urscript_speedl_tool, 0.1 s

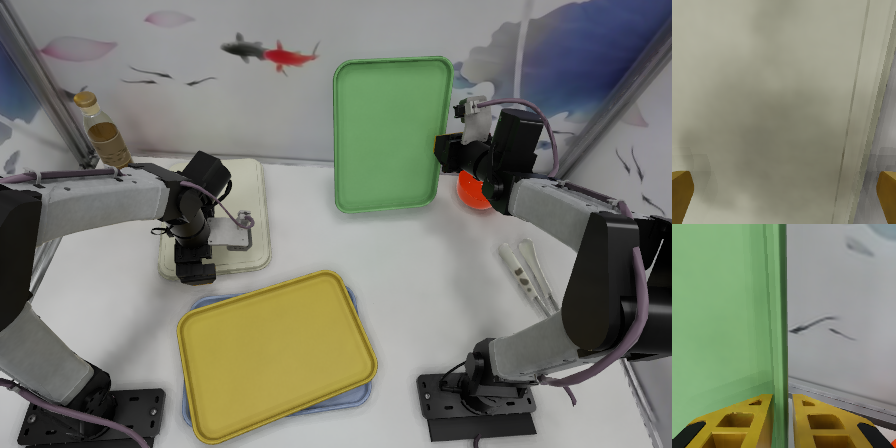R 261 515 578, -31 39 87, 95 4 32, 8. L -205 670 391, -3 98 19, 18 20 -96, 93. Camera 707, 7 82 57, 100 -9 0

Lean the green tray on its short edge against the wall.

speedl(in_tool([0.049, 0.085, 0.139, -0.22, 0.41, 0.04]), a=5) # right
rq_move(255) # right
speedl(in_tool([-0.004, 0.008, 0.013, 0.00, 0.00, 0.00]), a=5) # left
rq_move(1) # left
